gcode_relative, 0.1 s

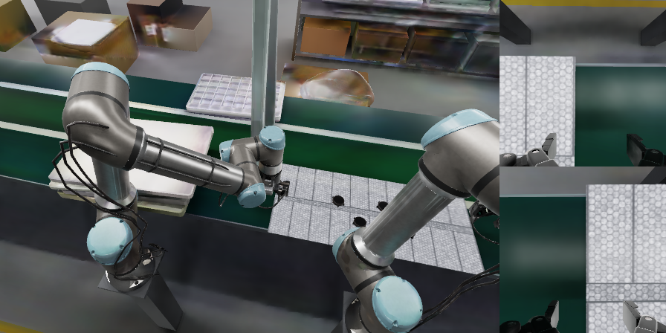R 395 -756 70, 0 -1 -100, 0 100 -1, 72. L 337 -10 69, 0 0 -100, 0 100 0, 77. Camera -295 -83 978, 64 14 -76, 22 -98 0

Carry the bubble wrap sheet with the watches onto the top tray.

T1 G91 G1 X0.3 Y0.2 Z-2.0 A0.2 B-0.1 C0.0 S43.6
T2 G91 G1 X4.9 Y-2.5 Z-2.3 A0.0 B0.0 C0.0 S43.6
